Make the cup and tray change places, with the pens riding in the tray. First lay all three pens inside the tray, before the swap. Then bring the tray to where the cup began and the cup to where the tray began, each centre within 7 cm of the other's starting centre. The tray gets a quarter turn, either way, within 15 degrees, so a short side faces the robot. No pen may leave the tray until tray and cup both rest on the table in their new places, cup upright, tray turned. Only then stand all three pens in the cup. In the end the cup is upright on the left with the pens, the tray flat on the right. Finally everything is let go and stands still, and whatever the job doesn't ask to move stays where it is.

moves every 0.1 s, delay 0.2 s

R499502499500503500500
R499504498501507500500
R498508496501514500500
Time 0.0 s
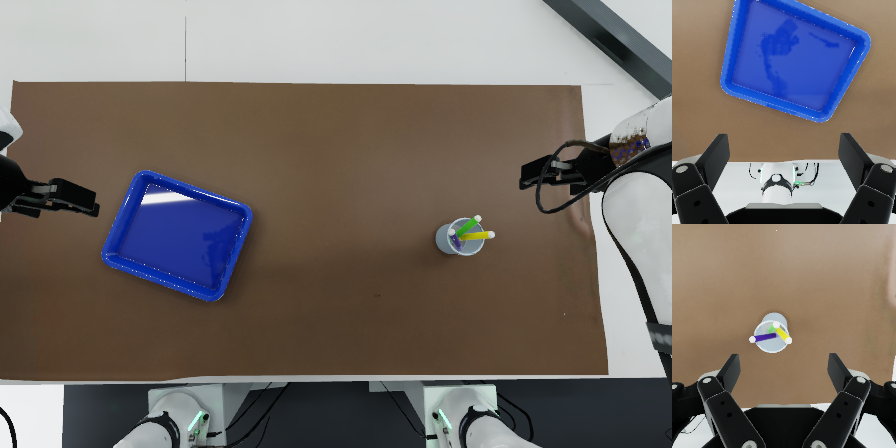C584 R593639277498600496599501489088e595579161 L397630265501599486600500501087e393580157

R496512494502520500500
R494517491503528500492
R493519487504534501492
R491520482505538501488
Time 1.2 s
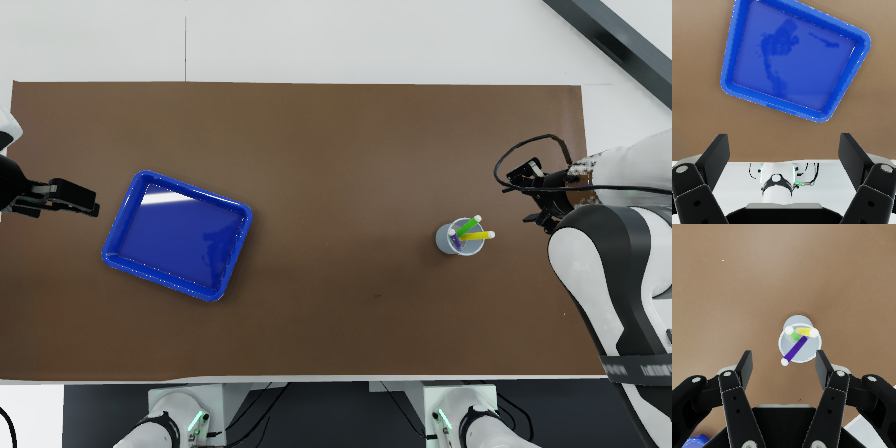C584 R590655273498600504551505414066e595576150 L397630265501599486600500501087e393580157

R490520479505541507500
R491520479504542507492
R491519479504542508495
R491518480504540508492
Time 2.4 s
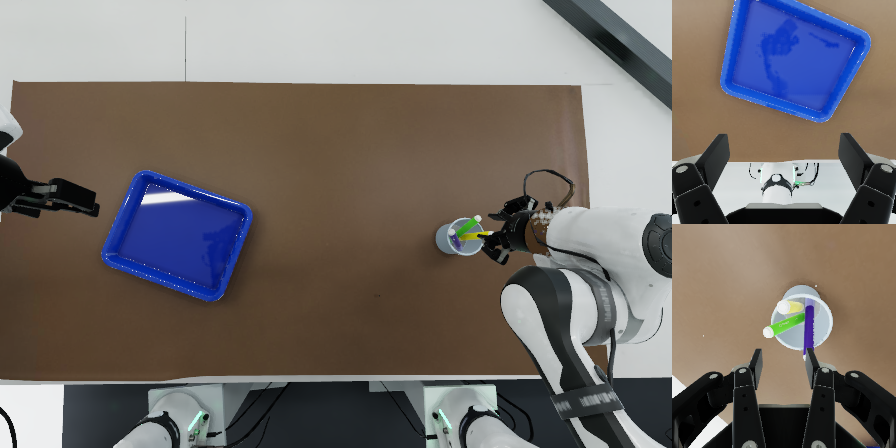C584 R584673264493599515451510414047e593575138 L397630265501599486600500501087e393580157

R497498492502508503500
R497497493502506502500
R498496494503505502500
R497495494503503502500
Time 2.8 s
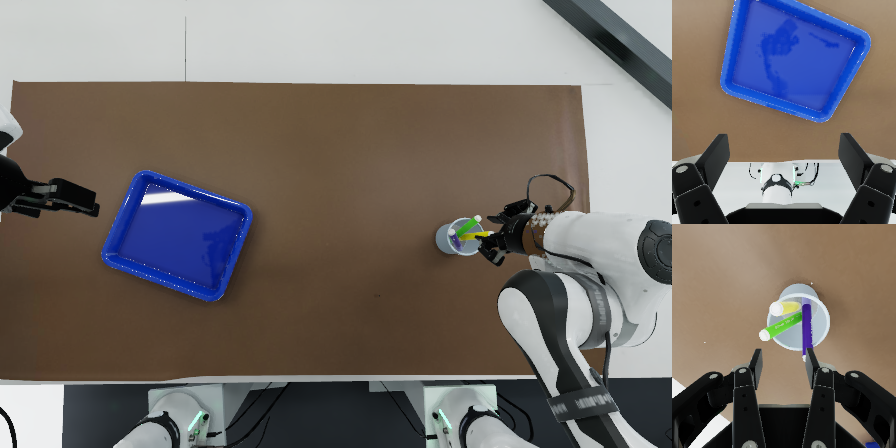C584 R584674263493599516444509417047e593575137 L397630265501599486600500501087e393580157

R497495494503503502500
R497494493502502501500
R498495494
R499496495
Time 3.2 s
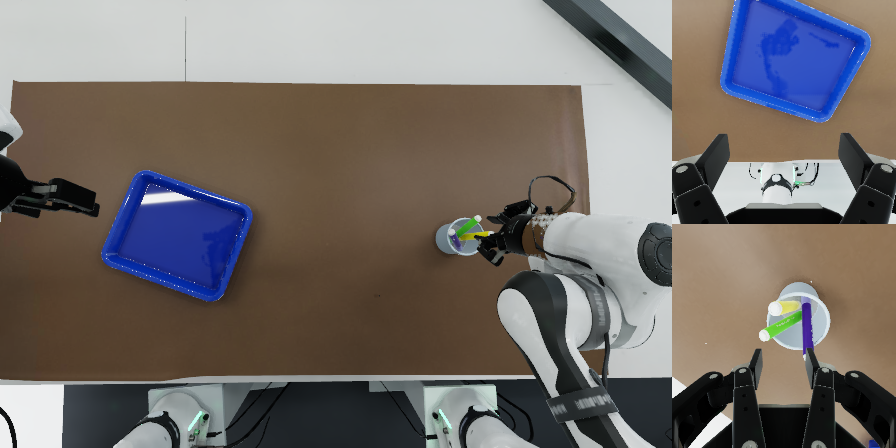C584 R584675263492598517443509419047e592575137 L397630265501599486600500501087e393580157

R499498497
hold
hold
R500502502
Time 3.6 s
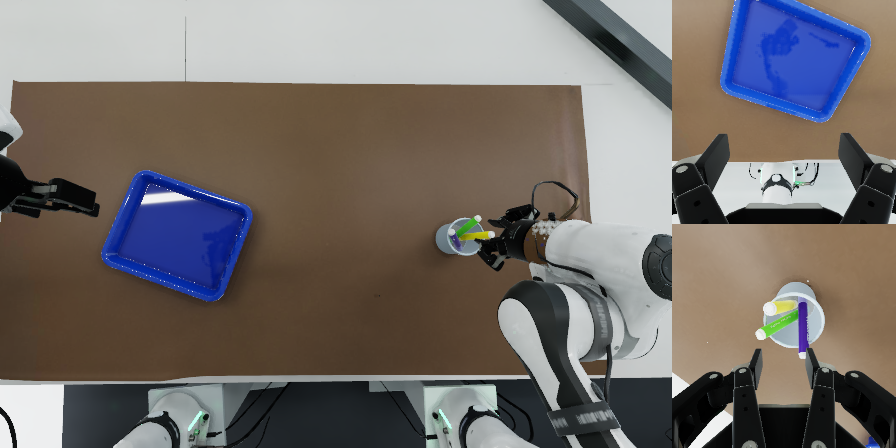C584 R583673261492598518442510419047e592576134 L397630265501599486600500501087e393580157

R500501503
R500501503
R500501503
R500501503
R500501503
R500501503
R500501503
R500501503
R500501503
R500500503
R500499502
hold
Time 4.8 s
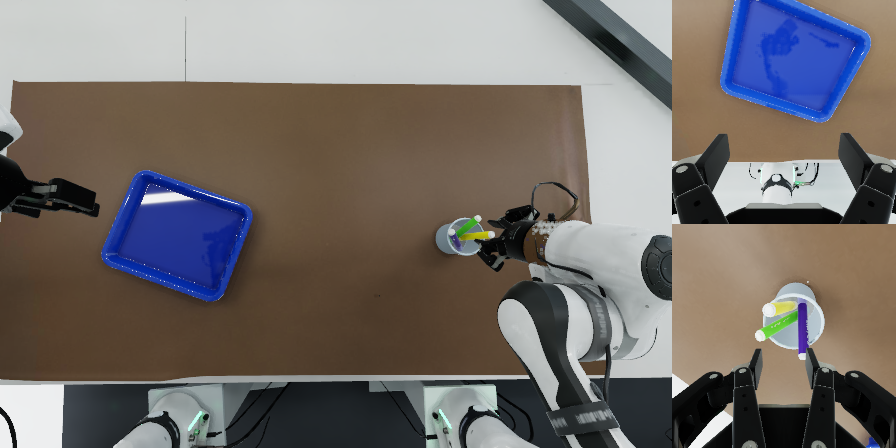C584 R583674261492598518441510420047e592576134 L397630265501599486600500501087e393580157

hold
hold
hold
hold
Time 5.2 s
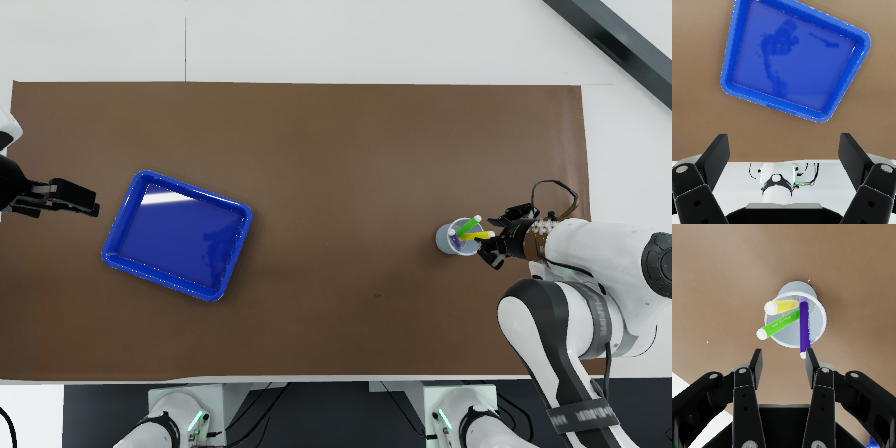C584 R583673261492598518442510420047e592576135 L397630265501599486600500501087e393580157

R491505498
R483510497
R472519496
R465526496
R470533497
R478536499
R488536500
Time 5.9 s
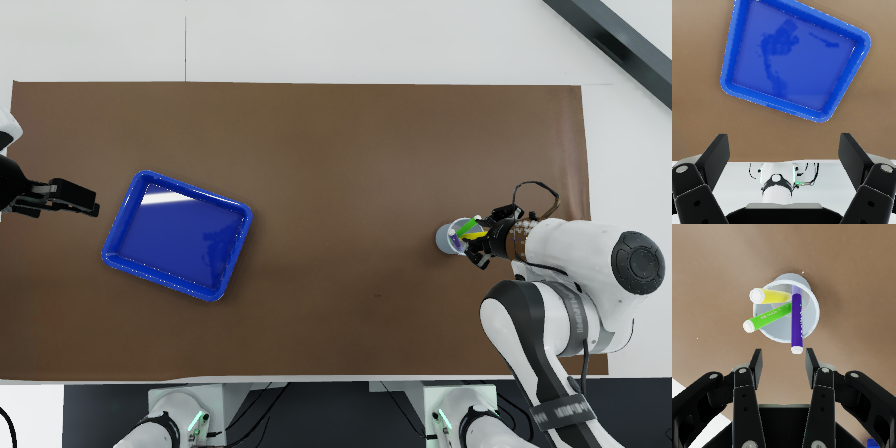C584 R577677261493598517442510419047e591576137 L397630265501599486600500501087e393580157

R494534501
R495527501
R495522500
R495513499
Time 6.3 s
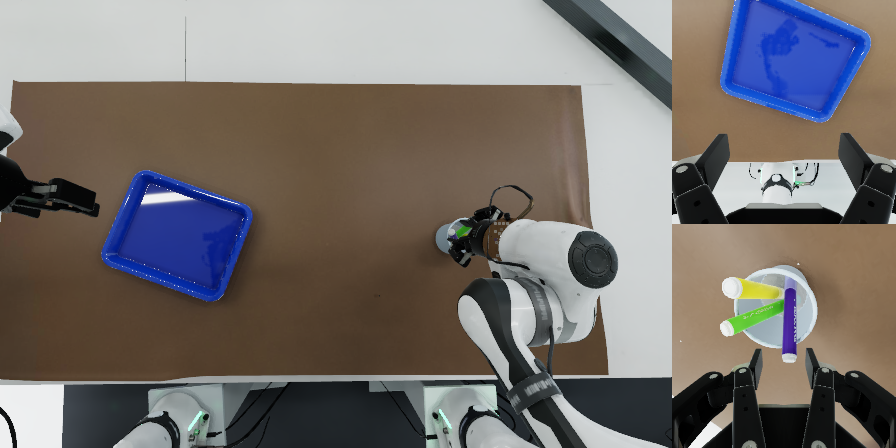C584 R573687262493598517442510419047e591576142 L397630265501599486600500501087e393580157

R495507497
R495503496
R495501496
R496501496501501501460
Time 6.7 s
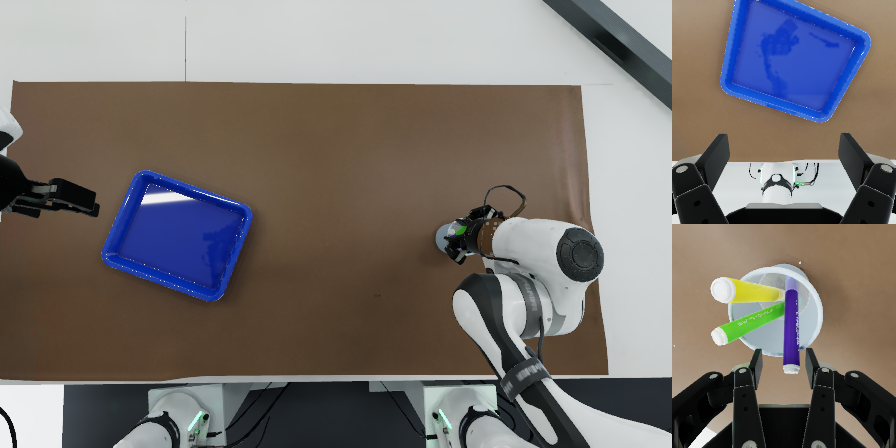C584 R573691263492598517442509419047e591576146 L397630265501599486600500501087e393580157

R496501496501501501460
R496501495501501501460
R498501495501501500469
R500500496500501500483
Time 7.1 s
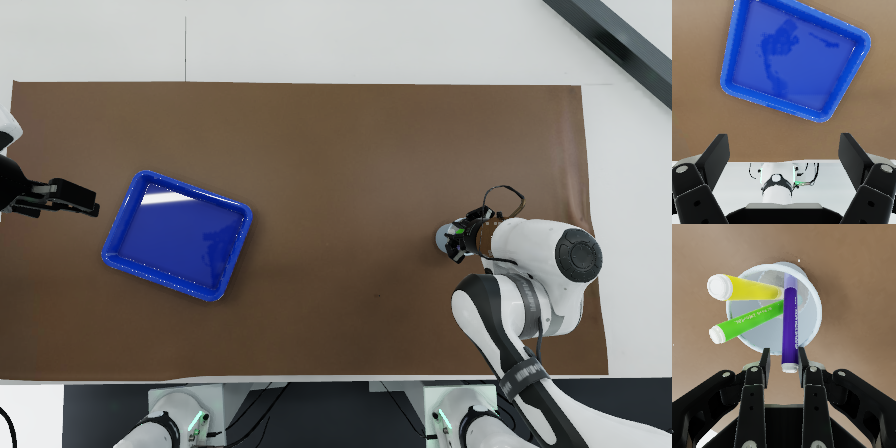C584 R572691263492598517442509419024e591576146 L397630265501599486600500501087e393580157

R502499496500500500483
R502499496500500500483
R501499496
R501499497
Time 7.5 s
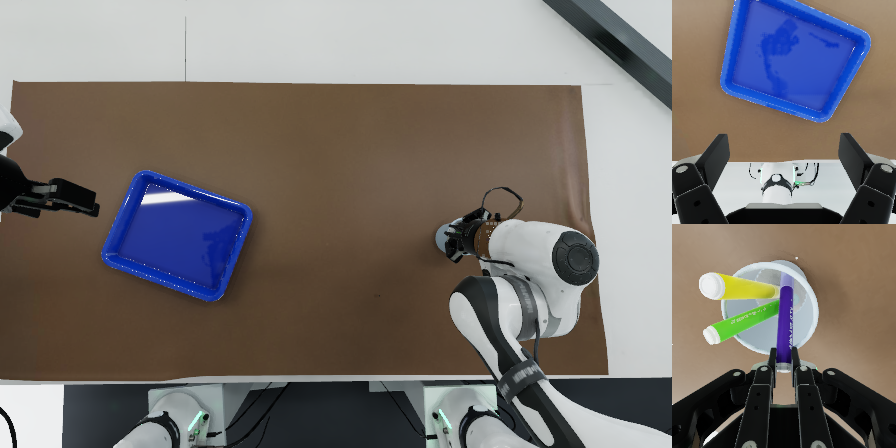C584 R572692263492598518441510420017e591576145 L397630265501599486600500501087e393580157

R501499497
hold
R499489501
R496478503
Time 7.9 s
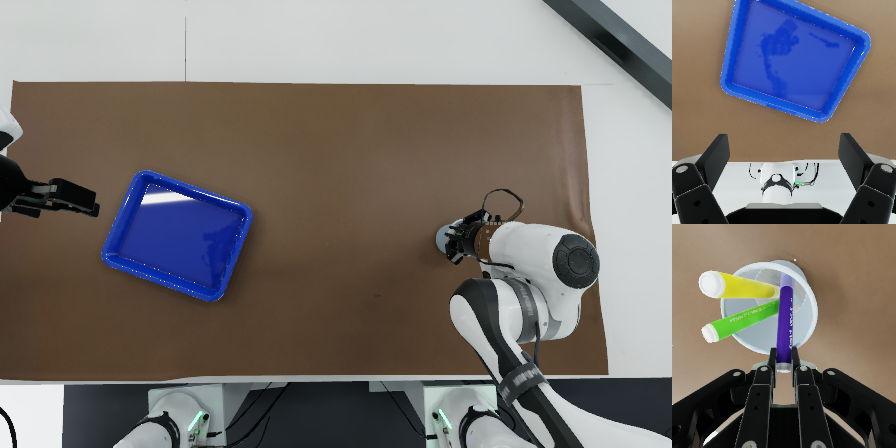C584 R572692262492598518441510420017e591576144 L397630265501599486600500501087e393580157

R491458505
R487440508
R482424511
R478416511
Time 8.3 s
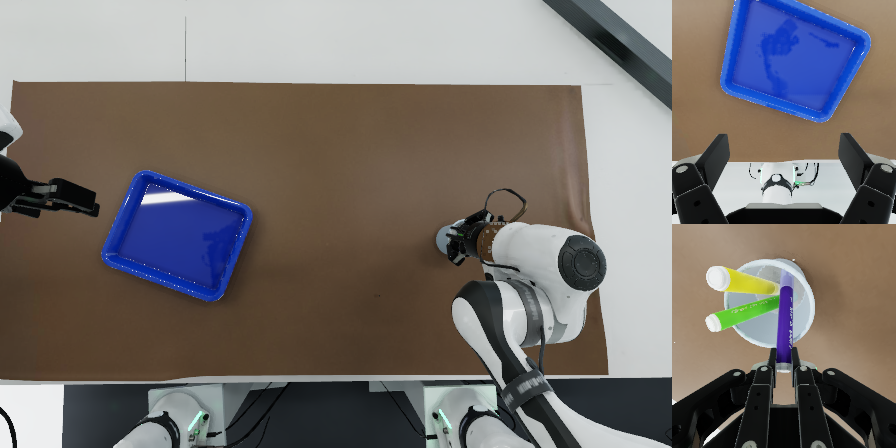C584 R571687262492598518441510420017e591576141 L397630265501599486600500501087e393580157

R471423510500499499490
R465434508500498498490
R451461505502491497490
R440483503503484496490
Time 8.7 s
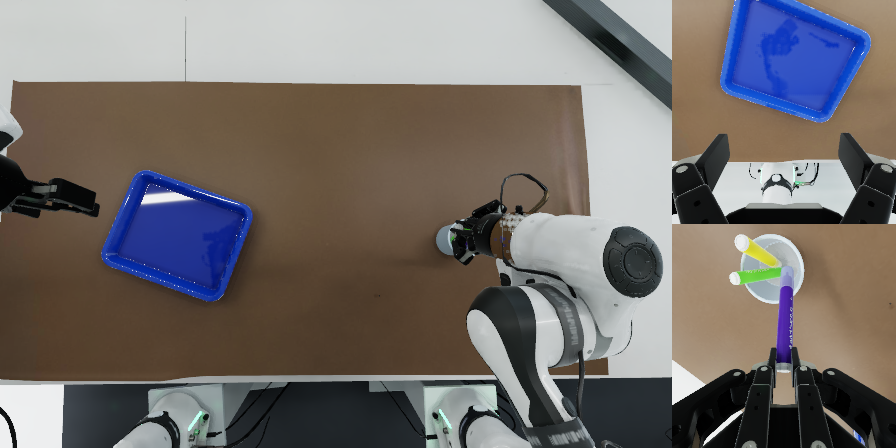C584 R564664263490598519442509419017e591576134 L397630265501599486600500501087e393580157

R431503501506473494490
R426513501508465493490
R428518504511459492490
R433522506512457491490
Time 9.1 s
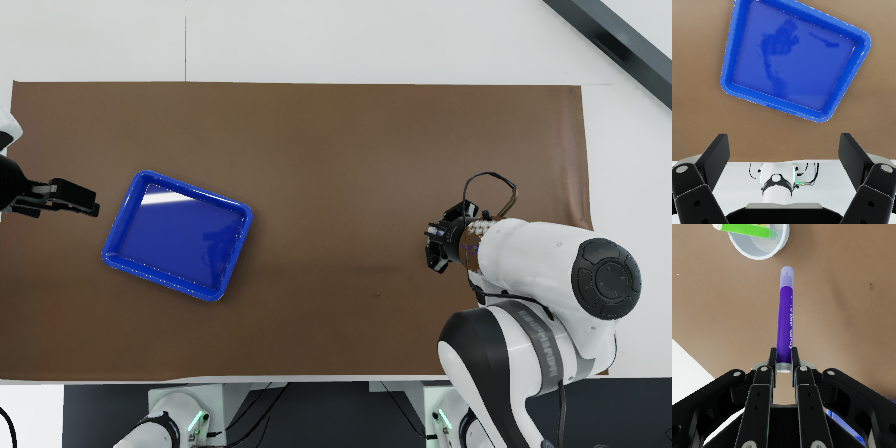C584 R546657260488597521456514411017e590576133 L397630265501599486600500501087e393580157

R438523507513456490490
R441522507514455490490
R442520507514455490490
R443519507515455490490
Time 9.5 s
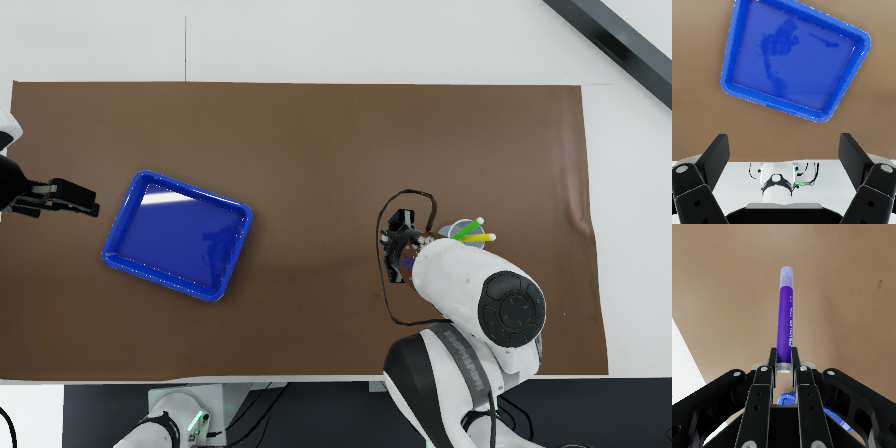C584 R525662257484595527496526404017e588576136 L397630265501599486600500501087e393580157

R443518507515456489490
R443517507516456490490
R443517506516456490490
R442517506516456490490
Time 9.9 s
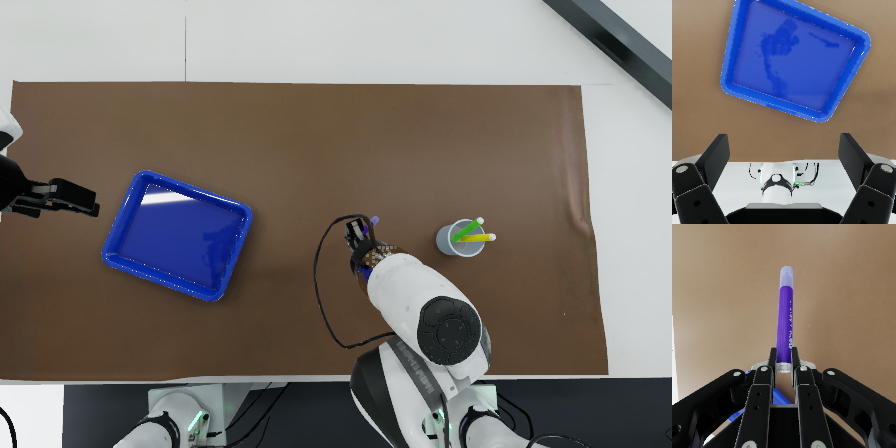C584 R508666256479592532539538416017e587576140 L397630265501599486600500501087e393580157

R442517506517456490490
R441517507517456490490
R439516507518457490490
R437515508518457490490
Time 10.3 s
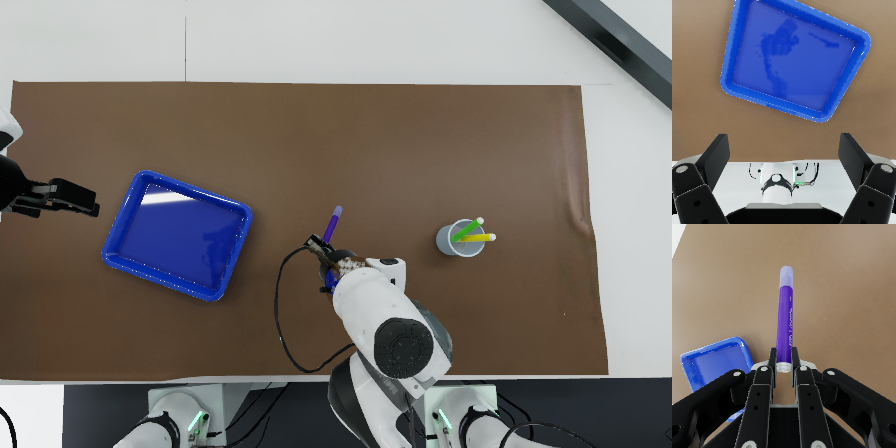C584 R493670253473589536573544447017e584577146 L397630265501599486600500501087e393580157

R434515508519457491490
R432516508519457491490
R430516509520458492490
R428517508520458492490
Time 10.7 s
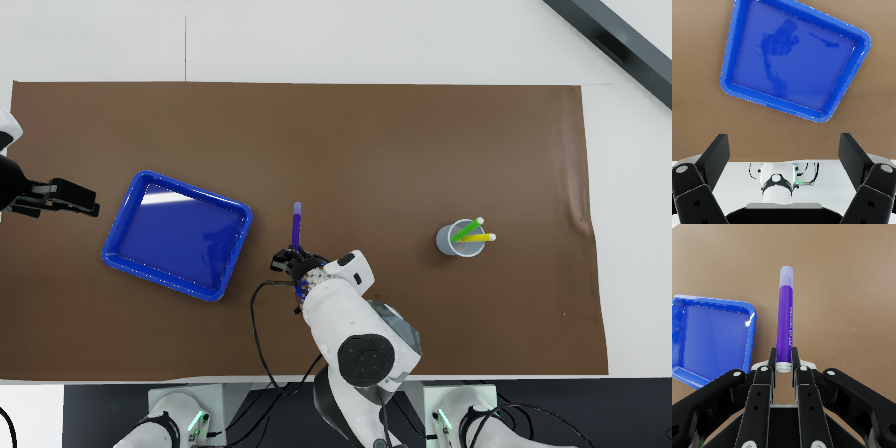C584 R478674251465585540591541491017e580579154 L397630265501599486600500501087e393580157

R425518508521459492490
R423519508521459492490
R418520508522460493490
R414521509523460493490
